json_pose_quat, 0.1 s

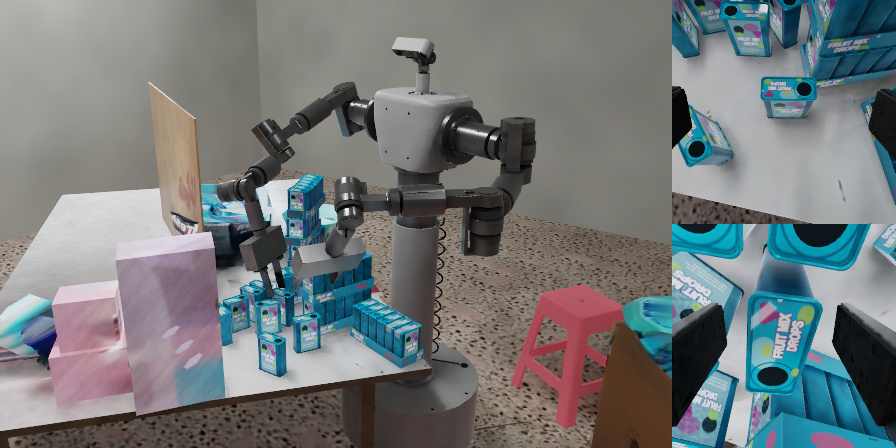R 551 -2 107, -14 21 -97, -87 -50 1, 55. L 580 266 241, -10 -64 -76, -99 16 -1, 94. Camera 1334 1479 922, -53 -78 -34, -83 56 0
{"right": {"position": [0.551, -0.002, 0.107], "rotation": [0.058, -0.858, 0.498, 0.115], "gripper": 0.055}, "left": {"position": [0.580, 0.266, 0.241], "rotation": [0.260, 0.608, -0.715, 0.225], "gripper": 0.094}}

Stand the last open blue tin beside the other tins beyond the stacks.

{"right": {"position": [0.559, -0.013, 0.206], "rotation": [0.062, -0.857, 0.499, 0.115], "gripper": 0.054}}
